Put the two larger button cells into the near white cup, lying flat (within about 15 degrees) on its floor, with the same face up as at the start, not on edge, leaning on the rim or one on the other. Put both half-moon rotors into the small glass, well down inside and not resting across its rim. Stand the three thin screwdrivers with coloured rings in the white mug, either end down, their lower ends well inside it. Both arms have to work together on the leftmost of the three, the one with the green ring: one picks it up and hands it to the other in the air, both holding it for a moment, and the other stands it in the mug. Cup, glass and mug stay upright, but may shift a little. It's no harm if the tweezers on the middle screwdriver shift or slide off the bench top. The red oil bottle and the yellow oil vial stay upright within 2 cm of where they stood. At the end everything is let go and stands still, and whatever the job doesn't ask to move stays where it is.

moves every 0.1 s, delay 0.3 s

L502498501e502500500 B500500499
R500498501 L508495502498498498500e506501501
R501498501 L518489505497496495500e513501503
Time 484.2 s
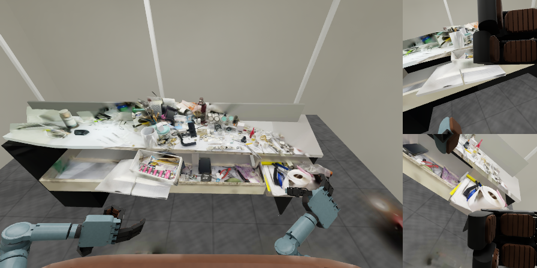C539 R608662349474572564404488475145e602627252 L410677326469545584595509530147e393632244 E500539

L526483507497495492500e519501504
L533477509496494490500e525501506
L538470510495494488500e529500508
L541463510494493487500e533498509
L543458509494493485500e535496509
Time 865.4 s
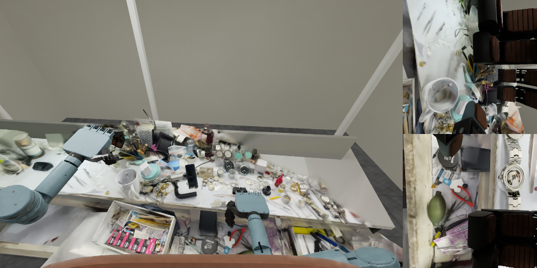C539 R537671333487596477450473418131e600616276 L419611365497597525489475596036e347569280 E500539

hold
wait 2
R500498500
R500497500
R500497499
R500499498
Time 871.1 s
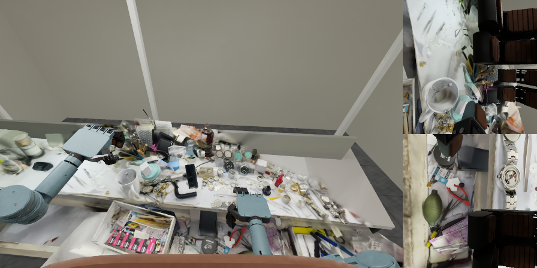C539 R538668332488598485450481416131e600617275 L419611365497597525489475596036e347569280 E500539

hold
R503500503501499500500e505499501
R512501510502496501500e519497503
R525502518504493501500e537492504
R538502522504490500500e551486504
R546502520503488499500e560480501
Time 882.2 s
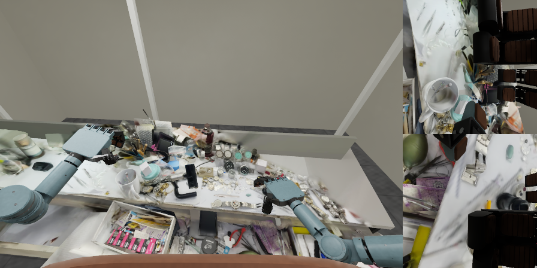C539 R570670346493599484478483404107e640600275 L419611365497597525489475596036e347569280 E500539

hold
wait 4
R500500502
R499499503
R499499502
R499500502500500500493
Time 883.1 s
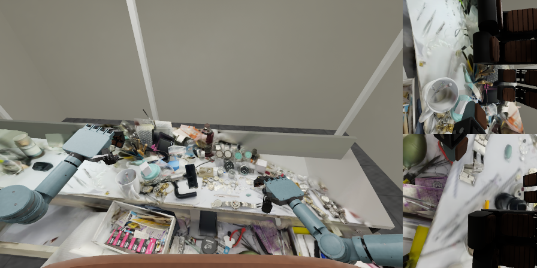C539 R570670347493599484478483404108e639600275 L419611365497597525489475596036e347569280 E500539

R499500503500500500493
R500499503
R500499502
R499500502
R499500502
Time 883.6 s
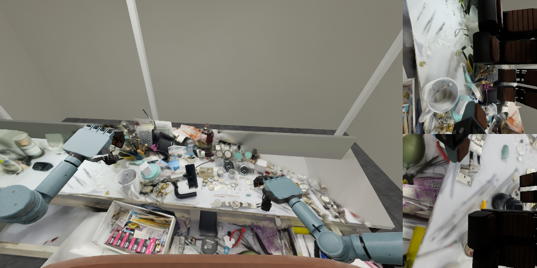C539 R570669348493599484478483404100e639600276 L419611365497597525489475596036e347569280 E500539

R500499502
R500500502500500500493
R499500503500500500493
R499500503
R499500502
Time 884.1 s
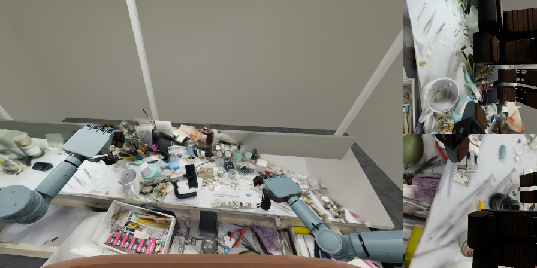C539 R570669349493599484478483404097e639599277 L419611365497597525489475596036e347569280 E500539

R499499502
R500499502
R500500502
R500500502
hold
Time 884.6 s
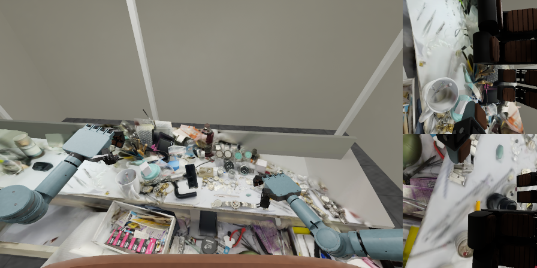C539 R569669350493599484478483404093e638599277 L419611365497597525489475596036e347569280 E500539

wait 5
R499500501500500500494
R499500502500500500494
R499500502
R500501502
R500500502
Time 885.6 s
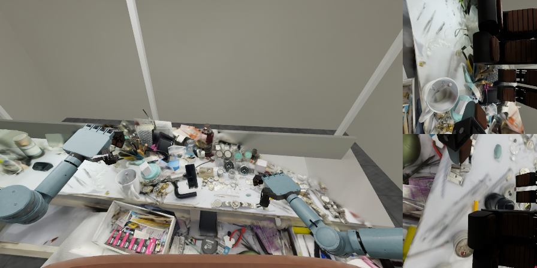C539 R569669351493599484478483404088e638599278 L419611365497597525489475596036e347569280 E500539

R499500502
R499500502500500500494
R499500502500500500494
R500501502
R500500502
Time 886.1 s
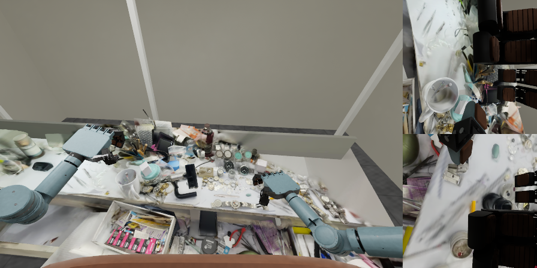C539 R569669352493599484478483404084e637599278 L419611365497597525489475596036e347569280 E500539

R499500503
R499500503
hold
hold
hold
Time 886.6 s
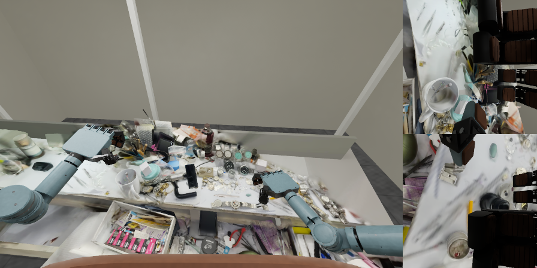C539 R569669353493599484478483404082e637599279 L419611365497597525489475596036e347569280 E500539

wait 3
R500501500500500500495
R499501501500500500495
R500501502
R500500502
R499500502500500500496
R499501502
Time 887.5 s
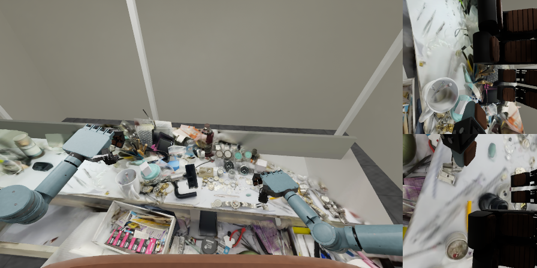C539 R569669354493599484478483404076e636599279 L419611365497597525489475596036e347569280 E500539

hold
hold
hold
hold
hold
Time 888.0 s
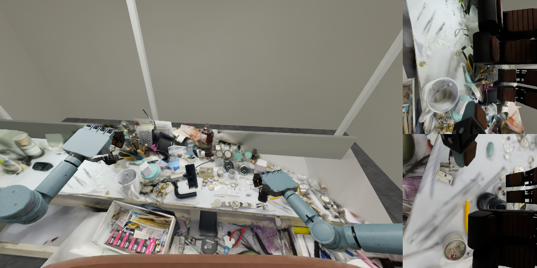C539 R568669355493599484478483404067e637598279 L419611365497597525489475596036e347569280 E500539

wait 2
R501488499
R502476497
R494473494500501501509
R486474491500501501509
R484482491500500501518
R487491493500499501515
R488494494500499500507
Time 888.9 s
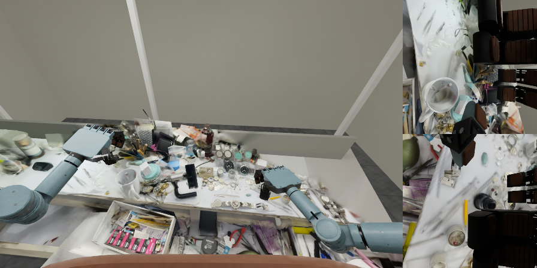C539 R566658352493599485477483404078e638597279 L419611365497597525489475596036e347569280 E500539

R489494494
R490495494
R491495495
R492495496
R492497497499500501513
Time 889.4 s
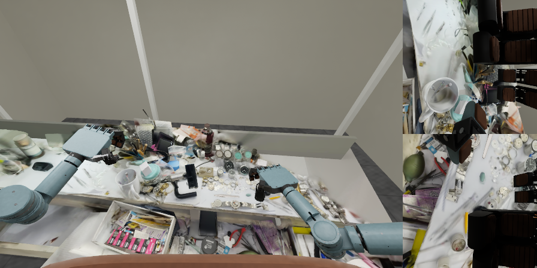C539 R560655349493599485478484404088e636597281 L419611365497597525489475596036e347569280 E500539

R493498497500500501513
R494498497500500500506
R494498497
R494499497
R495499498
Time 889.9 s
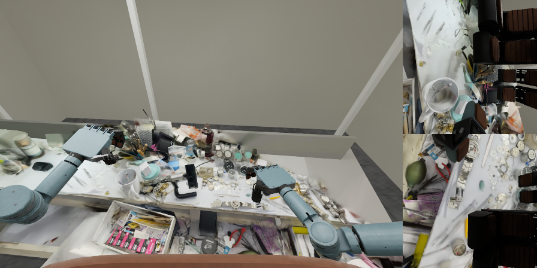C539 R557653348493599485478483404100e634598282 L419611365497597525489475596036e347569280 E500539

R496499498
R497499498
R497499499
R497499499
R497500498
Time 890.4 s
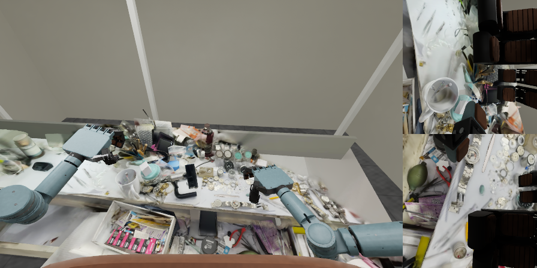C539 R554652347493599484478483404100e633599282 L419611365497597525489475596036e347569280 E500539

R497500499
R497500499
R498499499
R498499499
R498499499
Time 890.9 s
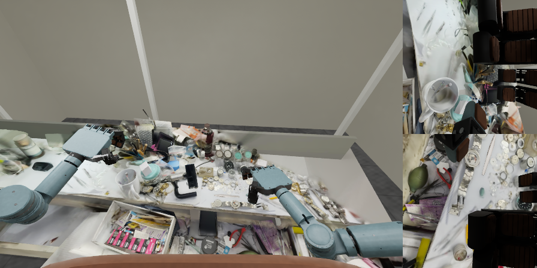C539 R553652346493599484478483404100e632599283 L419611365497597525489475596036e347569280 E500539

R498500499
R498500499
R498500499
R498500499
R498499499
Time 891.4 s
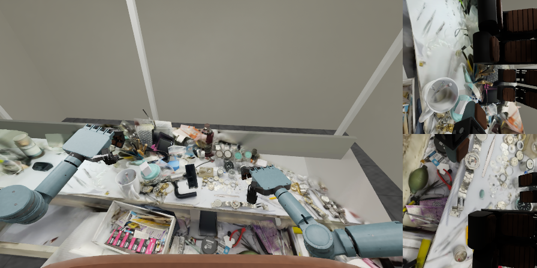C539 R552651346493599484478483404100e631599283 L419611365497597525489475596036e347569280 E500539

R498499499
hold
hold
hold
hold
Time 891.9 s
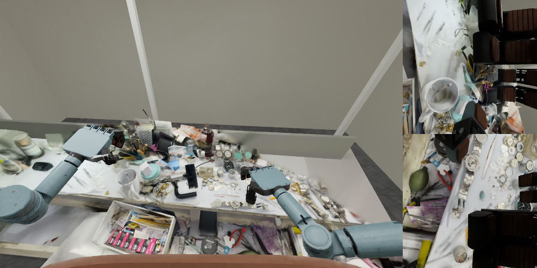C539 R551651345493599484478483404100e629601283 L419611365497597525489475596036e347569280 E500539

R501500506501503500500e495504500
R503499522504511501500e481513500
R507499535505521501500e466522499
R512503534502528501500e455527495
R516512522498530502500e452526491
R517518508495526502500e459521489
R512515498495517501500e474513491
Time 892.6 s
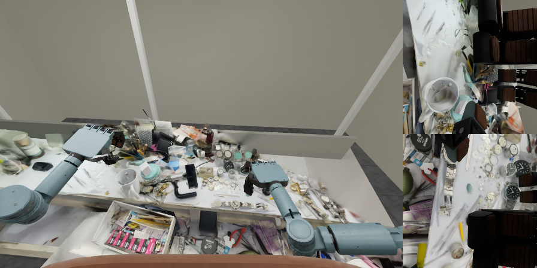C539 R556651359488599492447487416100e618607282 L419611365497597525489475596036e347569280 E500539

R504507497498507501500e489505496
R499502499
hold
hold
hold
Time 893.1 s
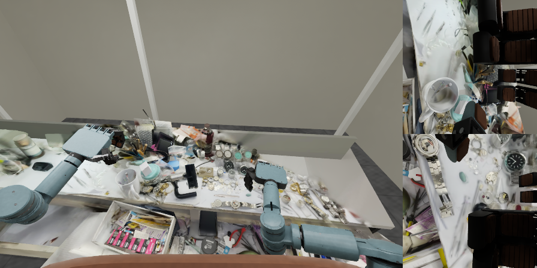C539 R560656359485598491431483430100e606613280 L419611365497597525489475596036e347569280 E500539

R501498501501499499500e502499501
R504494503503497498500e508497502
R510490506505495497500e517494504
R514486507507493495500e524490506
R518484506508491493500e531486506
R522484503508489491500e537482505
R527487498508488491500e542479503
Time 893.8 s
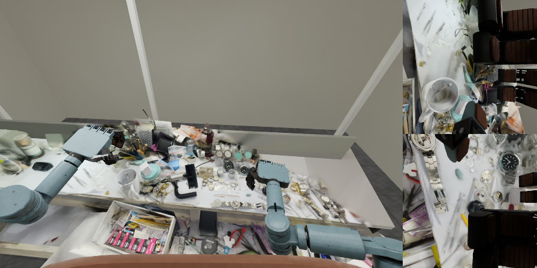C539 R564652361490599496435490424100e613610280 L419611365497597525489475596036e347569280 E500539

R531490492506488491500e545475499
R535494485503488491500e547472495
R538498478500489492500e547470490
R543501472497491493500e546468484
R543501466495493495500e544468478
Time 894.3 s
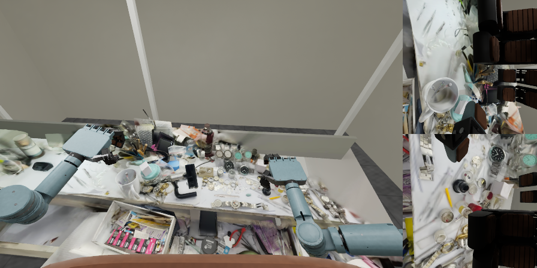C539 R577646358504600508455509411100e634599280 L419611365497597525489475596036e347569280 E500539

R542501461494496498500e540469473
R539500458493499501500e536471469
R535497458492501503500e532473466
R528493460492502505500e527475464
R522491464493504507500e522480464
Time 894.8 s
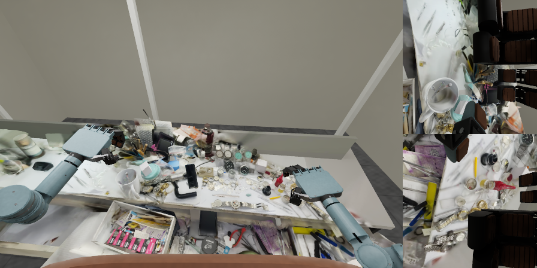C539 R597646338509600499466503406100e655584269 L419611365497597525489475596036e347569280 E500539

R516489469495505508500e516484465
R510489474496505508500e512488469
R507490480497504507500e509491474
R504492486498503506500e506494481
R502494493499503503500e503497489
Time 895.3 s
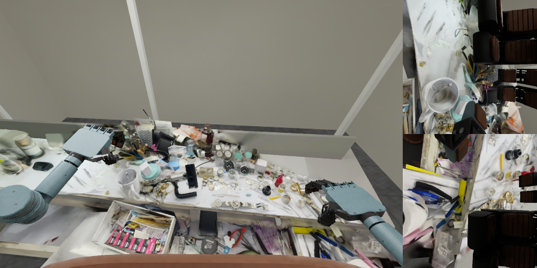C539 R607642320495599488461487409100e666574252 L419611365497597525490475596036e347569280 E500539

R501498498e501499497
hold
hold
hold
hold
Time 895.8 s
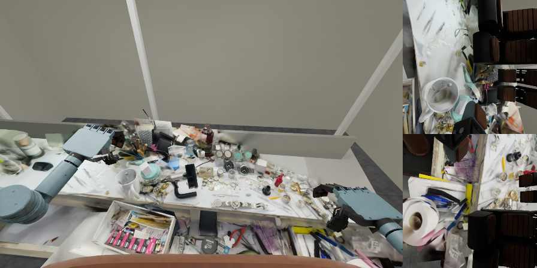C539 R608639316490599486459483410100e668572246 L419611365497597525489475596036e347569280 E500539

hold
hold
hold
hold
hold
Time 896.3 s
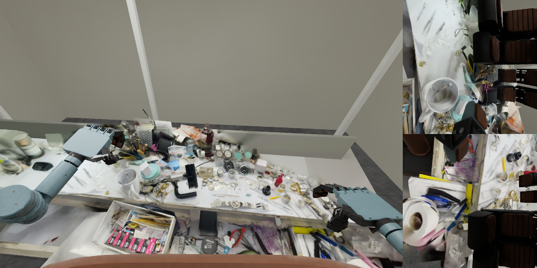C539 R608639316490599486459483410100e668572246 L419611365497597525489475596036e347569280 E500539

hold
hold
hold
hold
hold
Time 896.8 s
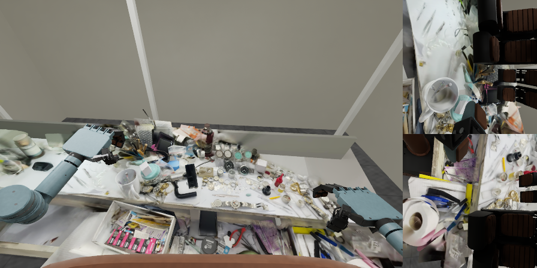C539 R608639316490599486459483410100e668572246 L419611365497597525489475596036e347569280 E500539

done
